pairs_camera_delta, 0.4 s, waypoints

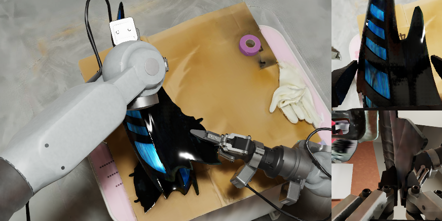R 59 46 1105, -93 -34 -13, 23 -28 -93, 6. L -70 -80 1131, -7 -3 100, 98 -20 6, 91. Camera 1271, 0 -43 -90

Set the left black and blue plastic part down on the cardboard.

R: position x=+0 y=+0 z=-2 rotation rx=+0.1 ry=-0.2 rz=-0.1 grip=-6 | L: position x=-2 y=+0 z=+0 rotation rx=+0.1 ry=+0.0 rz=-0.1 grip=+9
